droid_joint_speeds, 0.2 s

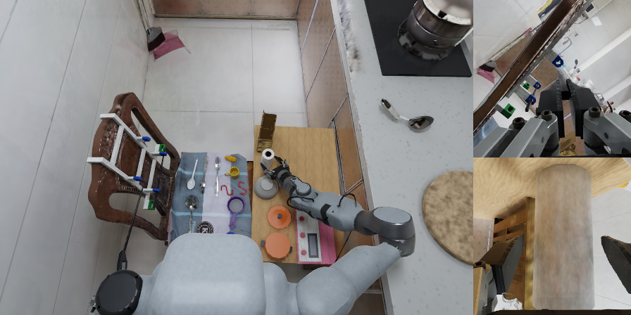R joints 0 39 -82 86 -102 -14 -14, 582 -157 162, 74 45 -50, -52 85 0, 72. L joints 166 -81 -39 -130 -96 -34 66, 113 307 474, 99 11 8, 0 -57 82, 6. Camera 28 -34 1420, 41 2 -91, 5 -100 1

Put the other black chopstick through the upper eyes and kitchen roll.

[-0.01, 0.07, 0.01, -0.08, 0.02, 0.00, 0.02, 0.27, 0.00, 0.00, 0.00, 0.00, 0.00, 0.00, 0.00, 1.00]
